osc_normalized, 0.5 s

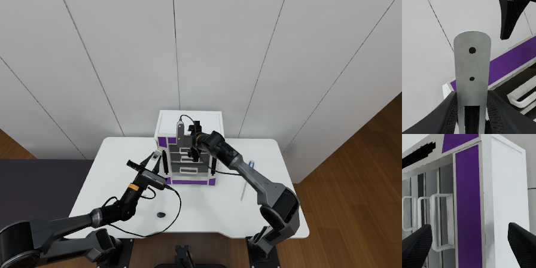R 358 -15 336, 60 36 -72, 78 -4 63, 80. L 283 123 329, 92 -36 13, -27 -86 -44, 27. Camera -109 -36 935, 65 -4 -76, -2 -100 3

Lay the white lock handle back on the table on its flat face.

[-0.231, -0.161, 0.070, 0.345, 0.319, -0.203, -0.61, -0.154, -0.180, 0.181, 0.316, -0.406, -0.220, 1.00]
